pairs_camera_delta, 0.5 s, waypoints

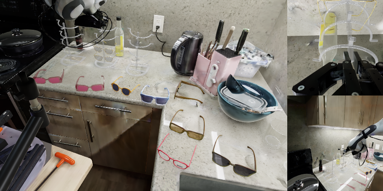R -243 -403 1068, 12 18 98, -97 -18 15, 12. Camera 613, 5 -78 -63

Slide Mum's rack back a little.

position x=-8 y=+11 z=-12 rotation rx=-1.1 ry=-0.5 rz=+0.8 grip=-11
